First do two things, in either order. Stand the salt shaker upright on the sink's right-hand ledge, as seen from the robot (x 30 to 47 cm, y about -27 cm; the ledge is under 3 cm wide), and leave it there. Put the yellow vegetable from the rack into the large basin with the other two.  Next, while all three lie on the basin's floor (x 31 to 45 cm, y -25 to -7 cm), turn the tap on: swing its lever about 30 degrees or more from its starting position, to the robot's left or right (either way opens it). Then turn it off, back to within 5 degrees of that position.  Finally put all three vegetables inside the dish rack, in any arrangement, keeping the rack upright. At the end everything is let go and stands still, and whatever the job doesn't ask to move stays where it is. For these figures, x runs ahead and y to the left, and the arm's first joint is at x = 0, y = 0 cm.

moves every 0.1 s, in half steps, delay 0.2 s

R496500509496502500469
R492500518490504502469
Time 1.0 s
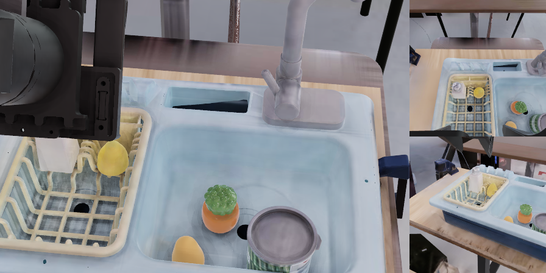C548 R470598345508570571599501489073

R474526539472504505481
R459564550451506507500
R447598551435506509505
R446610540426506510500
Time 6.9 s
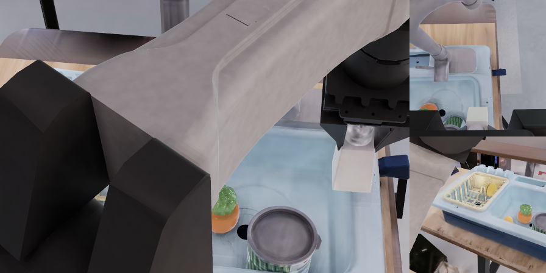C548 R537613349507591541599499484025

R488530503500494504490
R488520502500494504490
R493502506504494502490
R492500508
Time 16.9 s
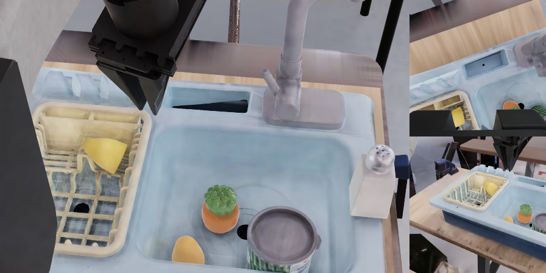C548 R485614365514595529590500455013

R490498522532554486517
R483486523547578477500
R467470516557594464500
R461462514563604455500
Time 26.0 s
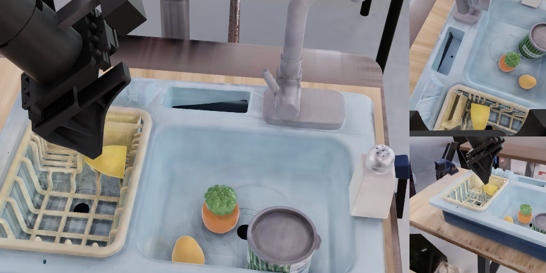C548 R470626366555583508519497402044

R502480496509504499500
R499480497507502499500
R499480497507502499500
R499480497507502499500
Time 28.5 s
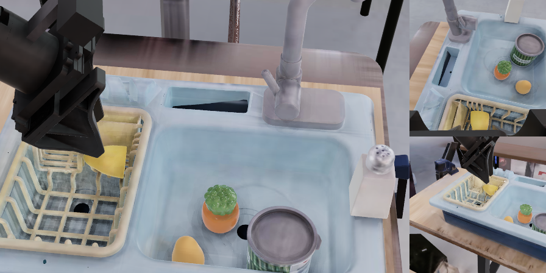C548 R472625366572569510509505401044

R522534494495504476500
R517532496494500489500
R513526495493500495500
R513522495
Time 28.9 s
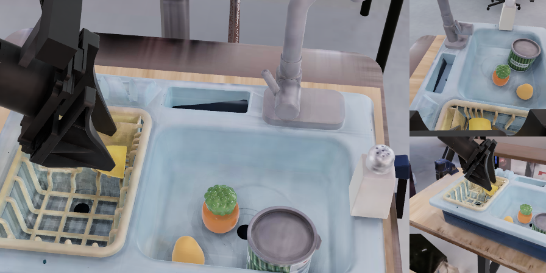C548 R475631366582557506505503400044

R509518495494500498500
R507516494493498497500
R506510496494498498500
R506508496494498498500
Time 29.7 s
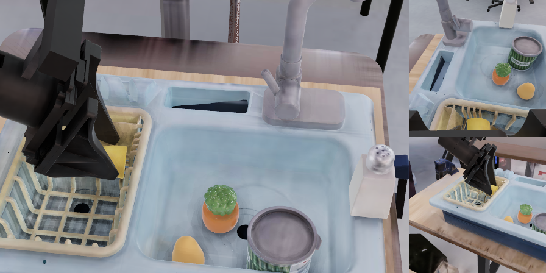C548 R475633366582556507506503400044

R503506497
R502504496
hold
hold
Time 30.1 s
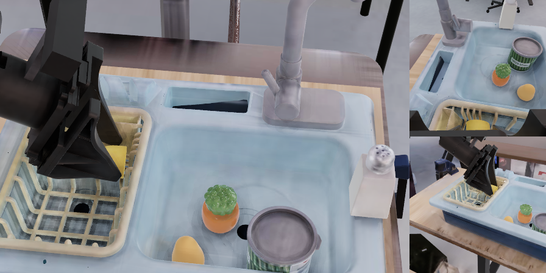C548 R476634366583556506506502400044

hold
hold
R502500501500500500475
R503502503502500501475
R502502501502500501486
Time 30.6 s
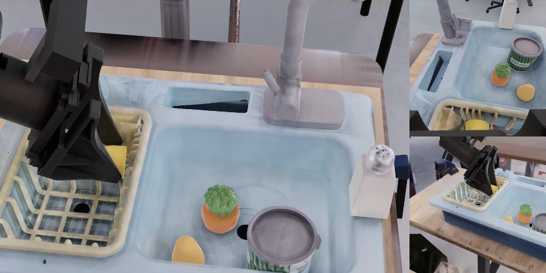C548 R476634366583555506506501400039

R501502498500500500491
R500502500500500500491
R498502499500500500491
hold
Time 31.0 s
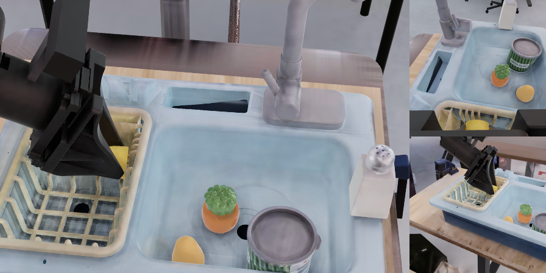C548 R476634365583555505506501400029

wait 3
R496480500501498503490
R491460501
R484432497490486518490
R478408495480476531490
R487416494464460548490
R501426494452450562490
R516448494448440565490
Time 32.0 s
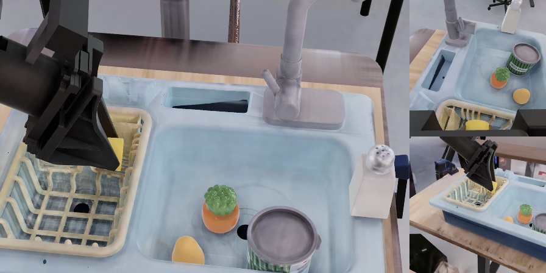C548 R475628365578563506514491401029

R520468498450430566490
R516488494452420562490
R509500493454414561490
R510504498462408558490
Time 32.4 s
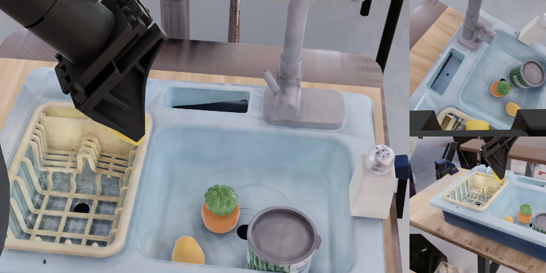C548 R482620365559581505537478410029

R511504500471404557490
R514498502481398555490
R517494507490392552490
R518510510500396550490
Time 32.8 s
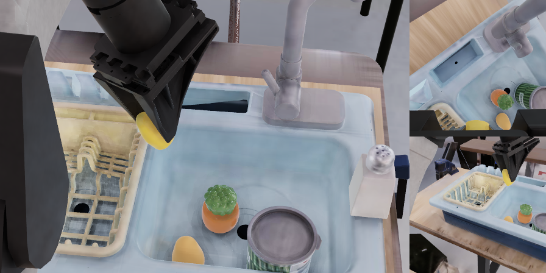C548 R487621364534594505573478436029

R517528512505400548490
R512564507498428540490
R508598506488452534490
R499604508486474522490
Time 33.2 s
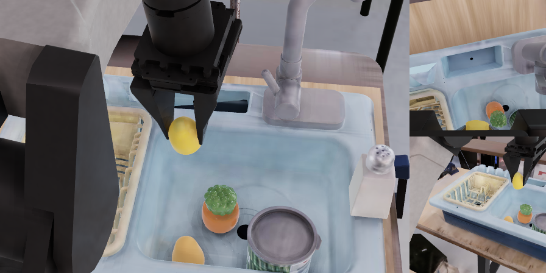C548 R494622362508599510596495474029

R496590509492490514490
R490552509501496509490
R492524509506498507490
R492508514509498504490
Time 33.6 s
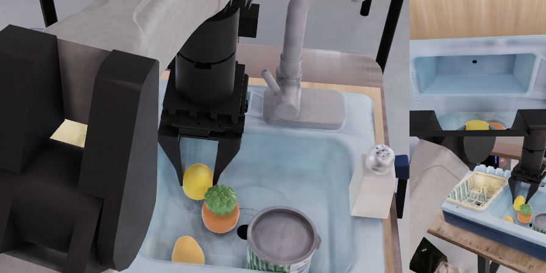C548 R496639360497600499599503486029

R492502514509498504490
R491502516509498504490
R492502514507498503490
R492502514507498505490
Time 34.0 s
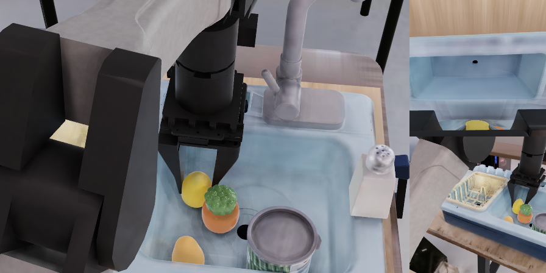C548 R496640360496600499599503486029

R494502515507498505490
R494502515507498503490
R494502515507498503490
R494502513507500503490
R494502513507500503490
R494502513506500502490
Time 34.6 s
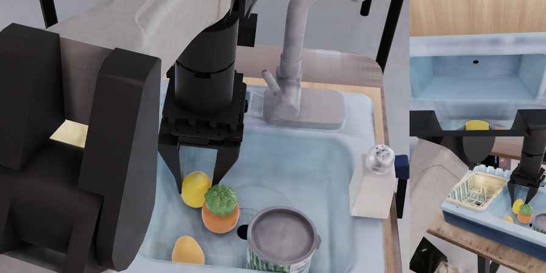C548 R496640360496600499599504487029

R494502513506500502490
R494502513506500502490
R494502513506500502490
R494502513
R494502513
R495502511
R495502511
R495502511506500502514
R495502511506500502510
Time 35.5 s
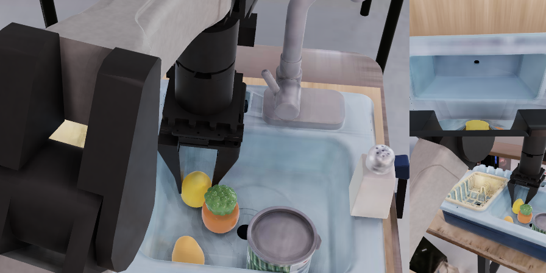C548 R496640360496600499599504487029

R495502511504500502508
R501494492
R504492486493500497500
R504492486493500497500
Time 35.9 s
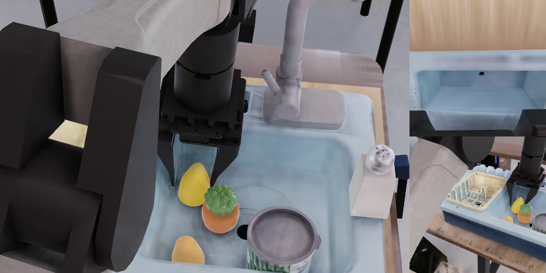C548 R495641363493600505599507487037

R504472491498502495500
R508454497501502494500
R522416514519502480500
R536382528538502466500
R557352549565500445500
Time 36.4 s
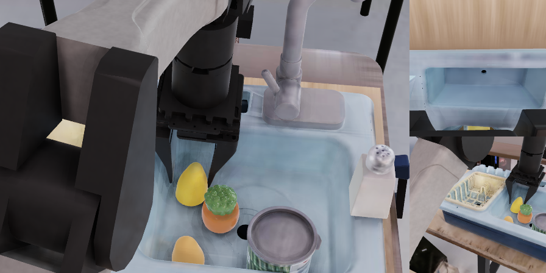C548 R495639363493600506599507488037

R576324572589498430500
R585326580598490418500
R587340586600484415500
R580380572586480422500
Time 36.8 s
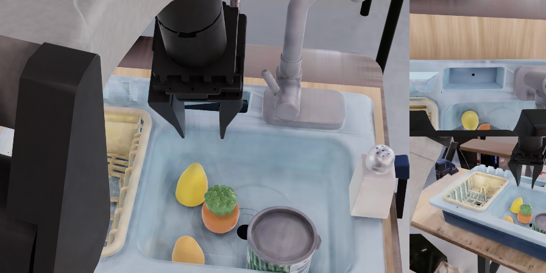C548 R499622368513594532599490489037

R572408560571478431500
R563452540549484452500
R553482523531492468500
R546498514519498480500
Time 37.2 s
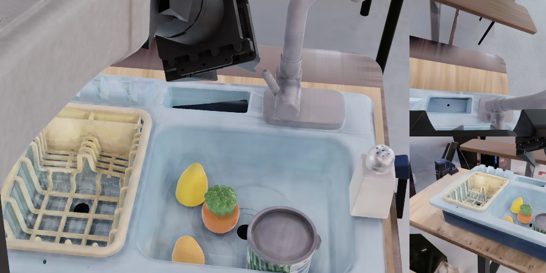C548 R506612375532568566593463492037

R543506506512502488500
R536510502505502493500
R529522499500502496500
R522526494
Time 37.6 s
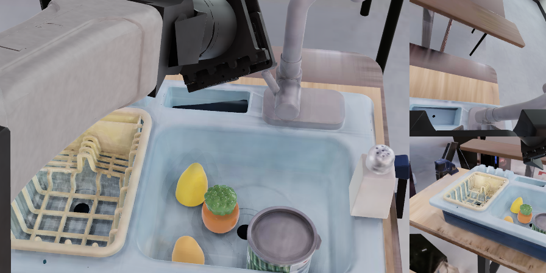C548 R511614378536559572589456491037

R517526492
R513520490
R513514490
R513514490
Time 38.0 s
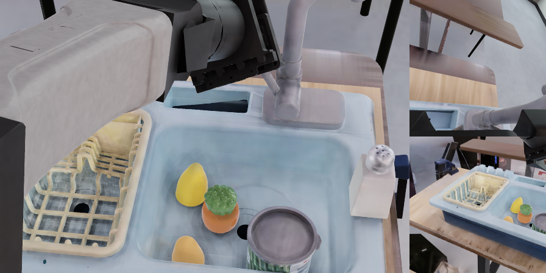C548 R513615378537558573589456491037

R511514490
R508510492
R503506497
hold
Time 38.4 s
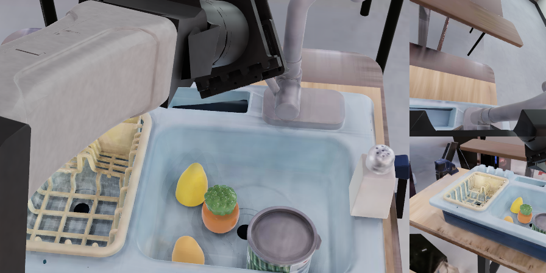C548 R514616377537559572589455490037

hold
hold
hold
R500500500500502500469
R500500500500502500469
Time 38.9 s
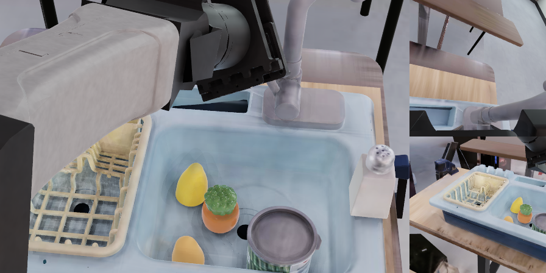C548 R515617377537559572589455491037

R499498502500500500481
hold
R496502500
R496502500
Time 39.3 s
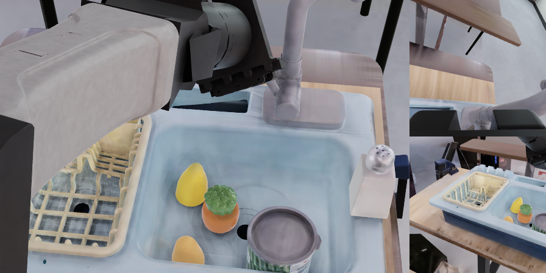C548 R515616377539558571588454490007

R490506498498498519500
R483512495498496534500
R481508494500494555500
R477508492501494568500
R479506493502494575500
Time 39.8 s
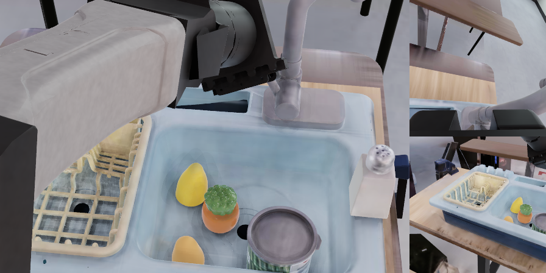C548 R516616377535559572591459489007

R479504493502496577500
R477502492503494580500
R475500493503494580500
R491500496502498560500
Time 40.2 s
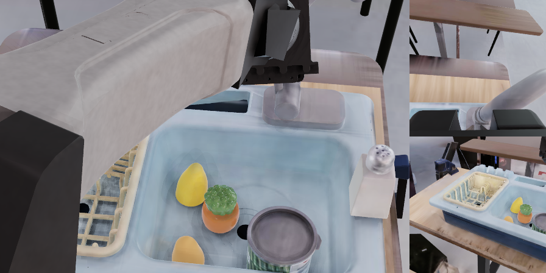C548 R517614377513565575599494489007

R507500499501500538500
R503502499499502522500
R500502500497502512500
R500502500498502506500
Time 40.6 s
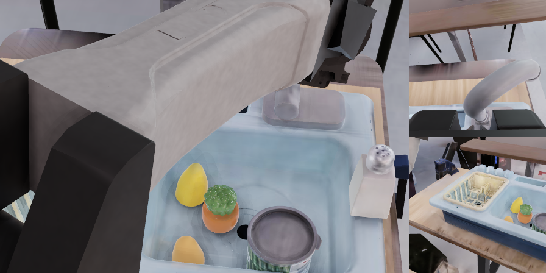C548 R519614377499564577598516489007

hold
hold
hold
R506500501496504489500
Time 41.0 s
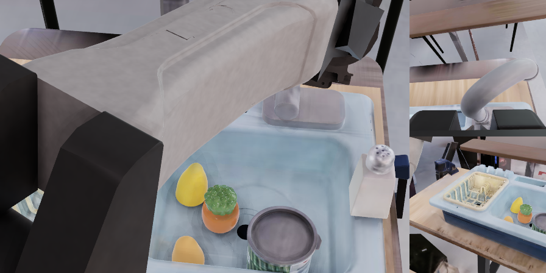C548 R519613377497564577598517489007

R514500502497506472500
R519498502495508450500
R523494501493510430500
R520494500492508418500
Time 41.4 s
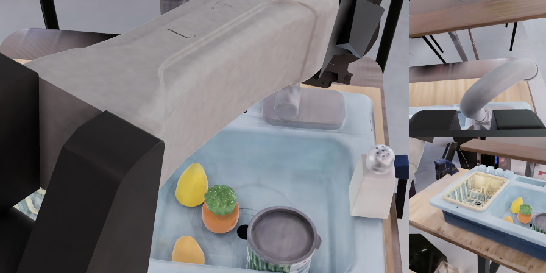C548 R519614377500565576598514488007

R517494501493508416500
R522488501495508415500
R526482500496510413500
R512496498495504435500
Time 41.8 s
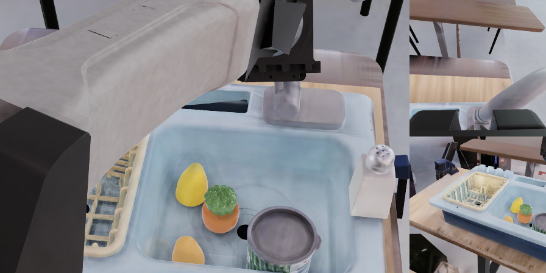C548 R517615377520565573598484488007

R497508497497498457500
R499504497500498476500
R498502499501498487500
R501502498501498492500
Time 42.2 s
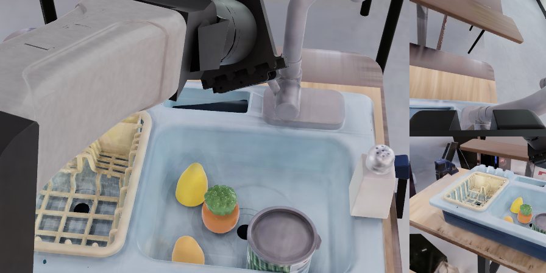C548 R515616377538560571589457489007

R502502496501498494500
R502502496501498494500
R501502498501498494500
R501502498501498494500
hold
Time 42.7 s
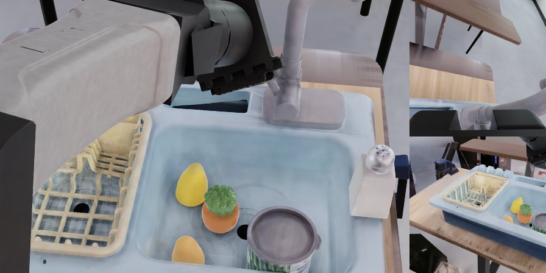C548 R515616377539559571588455489007

hold
hold
hold
R501500498501498498534
R501500498501498498534
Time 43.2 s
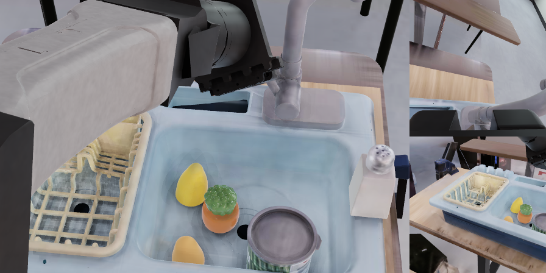C548 R515616377540559571588454489007

R501500498501498498524
hold
R493486491
R486478483498500499500
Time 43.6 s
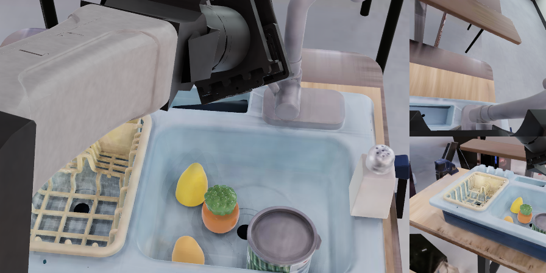C548 R515618377540559570588453490042

R468466464492504509500
R452446449487508516500
R430466426471514537500
R412488416457518553500
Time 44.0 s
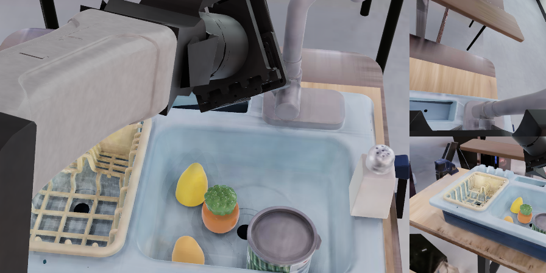C548 R514619374538562568589454492041

R408518415445516566500
R407550412434514572500
R415578420429506569500
R419586419428502565500
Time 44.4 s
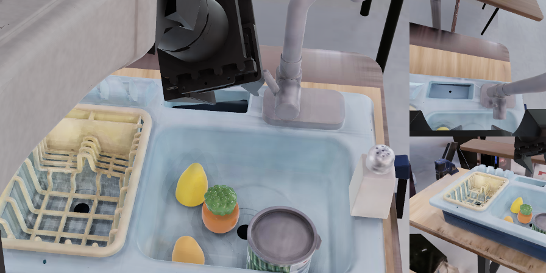C548 R505615368527578556596472492041

R444566439447502547500
R471538461467504527500
R489506480486504513500
R495488491495504507500
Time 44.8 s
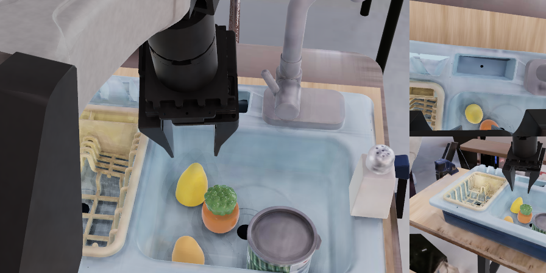C548 R495628361503596528600497498041

R497482497
R498482499
R499482497
R499484497
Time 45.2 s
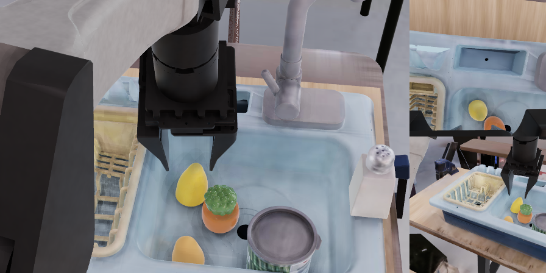C548 R495630360500597524600500498041

R499488497
R499492497
R499496497
hold
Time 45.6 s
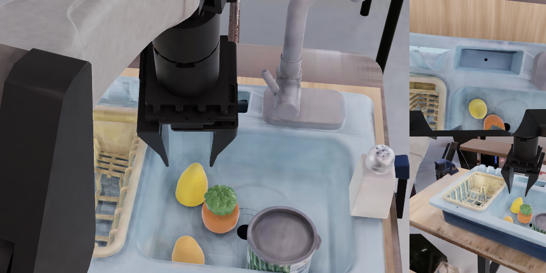C548 R495628360500597524600501497041

hold
hold
R503512508503500497505
R506526516506500496505
